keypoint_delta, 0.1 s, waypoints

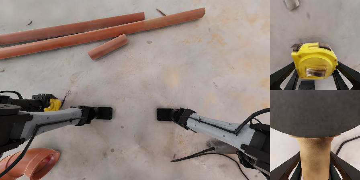R 539 499 -219, 46 89 0, 5 -3 -100, 53. L -480 516 -6, -1 100 1, 3 -1 100, 74. Camera 549, -1 99 16, 100 1 0

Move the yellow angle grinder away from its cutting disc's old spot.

R492523503489504467485509548 L506515497508501456510499537
